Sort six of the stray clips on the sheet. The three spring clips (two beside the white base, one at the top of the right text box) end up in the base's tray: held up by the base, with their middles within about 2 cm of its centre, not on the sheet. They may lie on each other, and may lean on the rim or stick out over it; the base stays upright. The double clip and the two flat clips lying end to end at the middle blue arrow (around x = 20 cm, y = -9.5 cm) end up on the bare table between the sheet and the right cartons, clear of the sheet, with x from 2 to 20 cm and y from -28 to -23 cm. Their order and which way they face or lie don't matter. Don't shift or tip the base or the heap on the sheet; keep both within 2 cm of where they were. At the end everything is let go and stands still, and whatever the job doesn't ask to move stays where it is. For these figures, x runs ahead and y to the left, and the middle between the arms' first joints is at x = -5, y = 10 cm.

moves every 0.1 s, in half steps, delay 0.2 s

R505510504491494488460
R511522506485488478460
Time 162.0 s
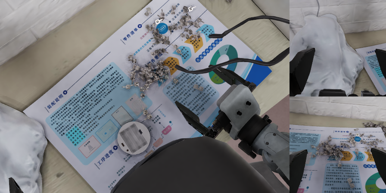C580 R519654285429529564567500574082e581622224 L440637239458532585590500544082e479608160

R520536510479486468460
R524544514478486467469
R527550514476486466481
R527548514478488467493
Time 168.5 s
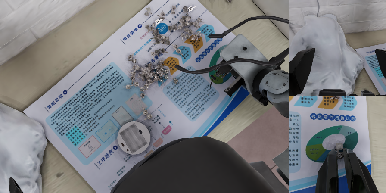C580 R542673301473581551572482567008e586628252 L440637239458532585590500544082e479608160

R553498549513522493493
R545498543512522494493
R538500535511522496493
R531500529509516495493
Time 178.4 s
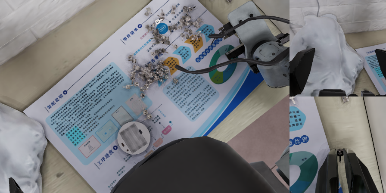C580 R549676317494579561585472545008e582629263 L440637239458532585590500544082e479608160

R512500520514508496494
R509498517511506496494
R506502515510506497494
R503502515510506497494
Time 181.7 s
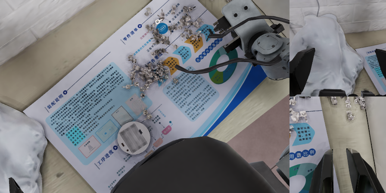C580 R542672320483578560580475554016e582627267 L440637239458532585590500544082e479608160

R425506472485480509500
R428510469484480508500
R432508470485482506500
R438510472486484504500
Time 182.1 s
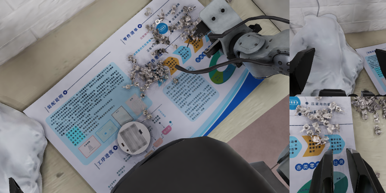C580 R530672317473580553574482565016e578629271 L440637239458532585590500544082e479608160

R451510474486486504500
R460512479486484504500
R466512481488484506500
R470510486489486507500
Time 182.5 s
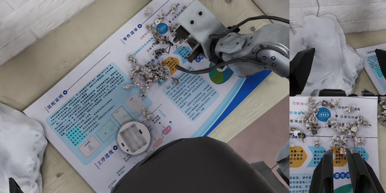C580 R520673313465582546568488572016e573631275 L440637239458532585590500544082e479608160

R477506494493488505500
R480504497495490503500
R482508496495490503500
R485512496493490505500
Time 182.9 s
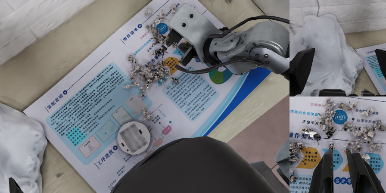C580 R516674311459583538562495578016e571631277 L440637239458532585590500544082e479608160

R488514499493488505500
R489510501496490505500
R493504502498496503500
R493500502
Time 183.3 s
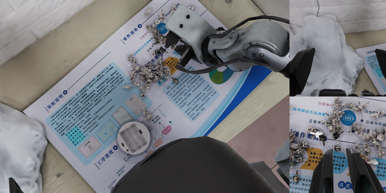C580 R514676310455583532558499582016e571630278 L440637239458532585590500544082e479608160

R496498502
R494498501
R494498501
R496498502
hold
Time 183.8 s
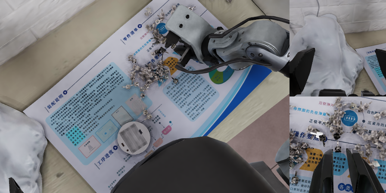C580 R514677310454583531557500582016e571629278 L440637239458532585590500544082e479608160

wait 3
R497506498
R497512498
R497512498
R500510503
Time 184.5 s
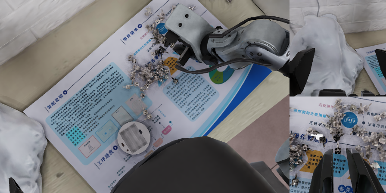C580 R513677310454583531557501582016e571630278 L440637239458532585590500544082e479608160

R502512501
R502510501
R502510501
R503508500
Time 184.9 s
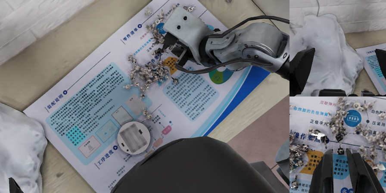C580 R513679310454583531557501582016e571630278 L440637239458532585590500544082e479608160

R504506501
R506506499
R506506499
R507504498
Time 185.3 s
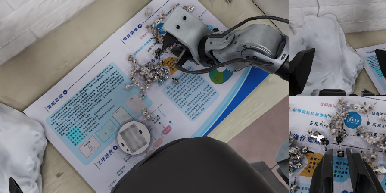C580 R512679311453583531557501582016e571630278 L440637239458532585590500544082e479608160

R507504498
R506504499
R504504498
R505504497
R504504498
R502504497
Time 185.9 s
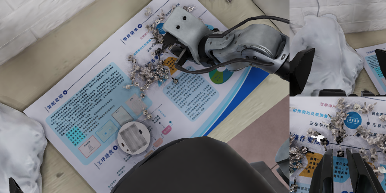C580 R512679311453582531557501582016e571630278 L440637239458532585590500544082e479608160

R504504498
R502504497
hold
R504500498
R505500497
R507500498
R507502498
R506502499
R506502499
R504502501
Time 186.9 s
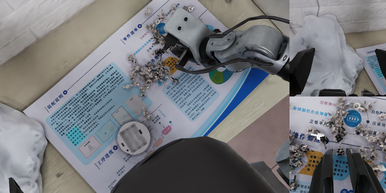C580 R513679310453582531557501582016e571630277 L440637239458532585590500544082e479608160

R504502501
R504502501
R504502501
R504502501
R504502501
R504502501500500500484
R503502500500500500484
R501502498500500500494
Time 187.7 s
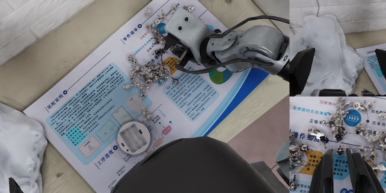C580 R513679310453582532557501582012e571630277 L440637239458532585590500544082e479608160

R501502498500500500494
R500502497500500500494
R504488495504508495494
R509476492509516492494
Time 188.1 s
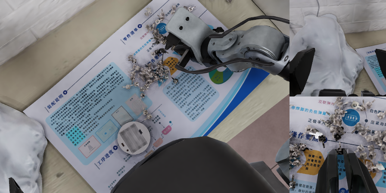C580 R513679311452582532557501582008e572630277 L440637239458532585590500544082e479608160

R523464493510524490494
R527452501515528494494
R540458524518526496494
R550472534517524498494
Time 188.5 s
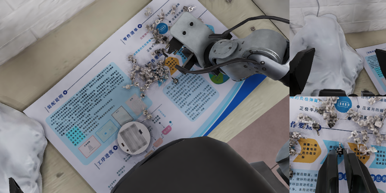C580 R519677309465585540565491576008e572632275 L440637239458532585590500544082e479608160

R549482541516520500494
R545482546516520502494
R550482552517520501494
R558486553517520498494
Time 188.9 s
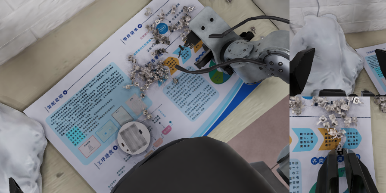C580 R530675313476584549573483566008e576631271 L440637239458532585590500544082e479608160

R553486552518522499494
R544488547518520499494
R533488542517518501494
R524488534514514501494
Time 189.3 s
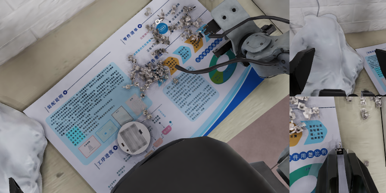C580 R541675319486581557579475555008e580629269 L440637239458532585590500544082e479608160

R516492528513514500494
R511498524514516498494
R508500522514514498494
R504500518513512500494
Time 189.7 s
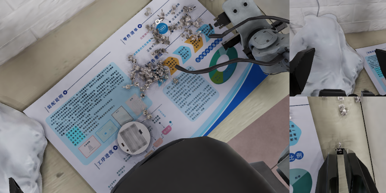C580 R547676323494579562583469547008e580629268 L440637239458532585590500544082e479608160

R499496517512508501494
R495500516512508501494
R495500516512510501494
R493502515512510501494
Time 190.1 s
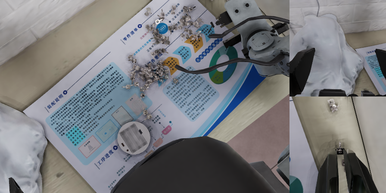C580 R550678324501576565585465540008e579631267 L440637239458532585590500544082e479608160

R492498514510506503494
R489494511508502503494
R489494507505500504494
R488494506
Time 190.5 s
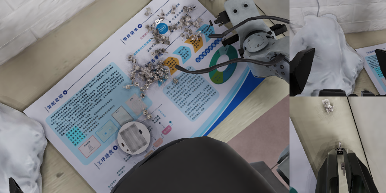C580 R551679326506573568586462534008e577633267 L440637239458532585590500544082e479608160

R488494506503500505494
R488494506503500505494
R489494504
R492494504
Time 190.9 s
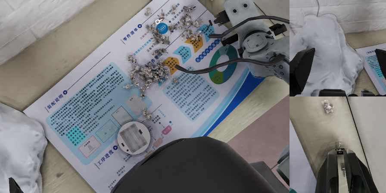C580 R550679326506573568586462534008e577633267 L440637239458532585590500544082e479608160

R495496503
R495496503
R496498502
hold
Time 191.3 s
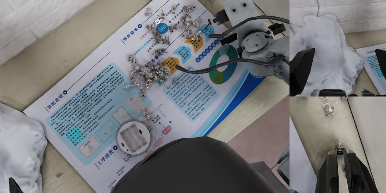C580 R549679326505573569587463533008e577633267 L440637239458532585590500544082e479608160

hold
hold
R500498500500500500514
R502498501500500500506
R500490497499488504500
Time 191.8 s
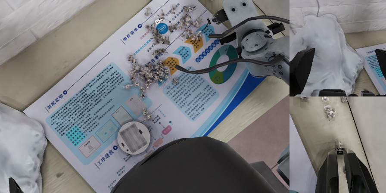C580 R549678326505572569587463533008e577633267 L440637239458532585590500544082e479608160

R497484495495478509500
R486474489496468515500
R475470483497462520500
R460476466497460520500
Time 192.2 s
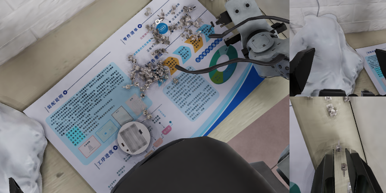C580 R549677325497574567584466541013e580630266 L440637239458532585590500544082e479608160

R450480460498458522500
R437488451498458522500
R436492445498458519500
R455496460499472512500
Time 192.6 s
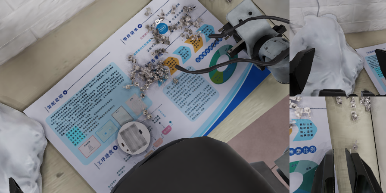C580 R543674319473574561576478561013e586624263 L440637239458532585590500544082e479608160

R457496458499472512500
R453500450497468513500
R461500459497474510500
R461502456497472510500
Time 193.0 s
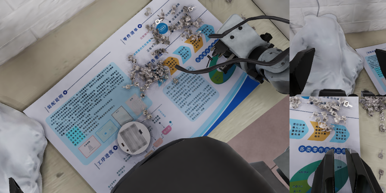C580 R533673311455572553564485575013e587622262 L440637239458532585590500544082e479608160

R457502448496468512500
R463500456497472510500
R467502458497476510500
R470502461495478509500
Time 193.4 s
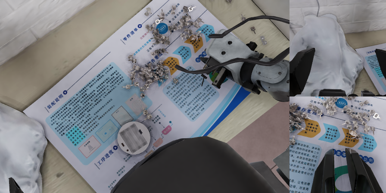C580 R526673304441568543551491585013e588621261 L440637239458532585590500544082e479608160

R468504460495478509500
R476506466496482505500
R478504473497480508500
R485506478497478508500
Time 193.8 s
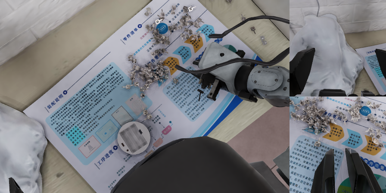C580 R520673297432565534540495591013e588622261 L440637239458532585590500544082e479608160

R488506483497480508500
R490508484498482506500
R493506487498486506500
R496510489498484506500
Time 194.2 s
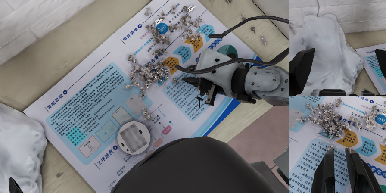C580 R517673294425562524529498596013e587622262 L440637239458532585590500544082e479608160

R496514489497482508500
R497514490496484505500
R499510492496490502500
R502506494
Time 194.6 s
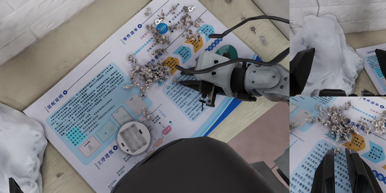C580 R515674293421559516520500598013e586623263 L440637239458532585590500544082e479608160

R502504497
R504504498
R504504498
hold
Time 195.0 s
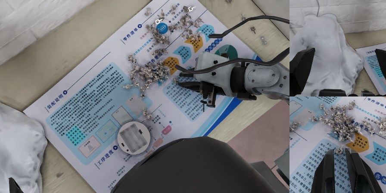C580 R515675292420558513517501599013e586624263 L440637239458532585590500544082e479608160

hold
R499506502
R495510503
R493512505
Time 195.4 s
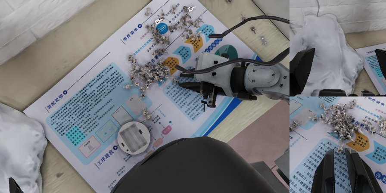C580 R515675292420558513517502599013e586624263 L440637239458532585590500544082e479608160

R490512503
R489512501
R487508500
R492508501
